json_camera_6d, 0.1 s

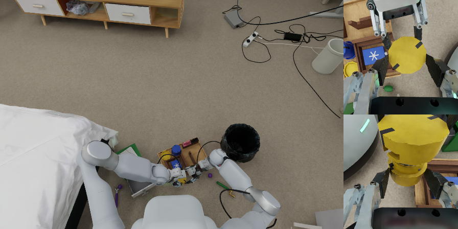R 75 427 1340, -69 59 43, -40 -80 45, 60. L 57 401 1279, 42 33 84, 20 87 -44, 62. Camera 1562, -1 -50 -87
{"right": {"position": [0.075, 0.427, 1.340], "rotation": [-0.607, -0.137, -0.783, -0.401, -0.798, 0.450], "gripper": 0.060}, "left": {"position": [0.057, 0.401, 1.279], "rotation": [0.884, -0.357, -0.302, 0.202, 0.874, -0.441], "gripper": 0.062}}

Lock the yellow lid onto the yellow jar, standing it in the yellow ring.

{"right": {"position": [0.075, 0.425, 1.339], "rotation": [-0.607, -0.136, -0.783, -0.399, -0.800, 0.448], "gripper": 0.019}, "left": {"position": [0.057, 0.402, 1.279], "rotation": [0.883, -0.358, -0.303, 0.203, 0.874, -0.442], "gripper": 0.021}}
